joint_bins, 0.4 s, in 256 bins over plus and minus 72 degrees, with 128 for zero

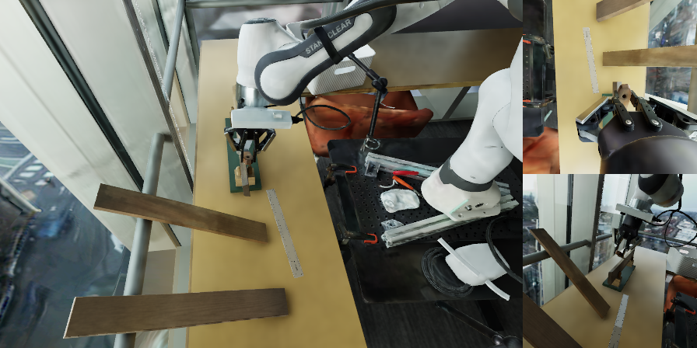R joints -3 18 -3 -114 23 133 59, 621 -8 222, 9 27 -96, 98 15 14, 31. Camera 569 499 827, 2 -60 -80, -100 -3 0

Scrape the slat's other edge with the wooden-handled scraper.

120 134 126 138 130 119 119 0
